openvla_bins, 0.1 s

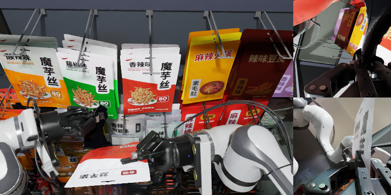R -47 154 643, -92 13 -36, -6 -98 -19, 8. L -122 47 762, 89 -20 40, -45 -43 79, 10. Camera 1326, 2 -65 -76

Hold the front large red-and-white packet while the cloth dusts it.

128 128 128 128 128 128 21 122 121 120 128 128 128 0
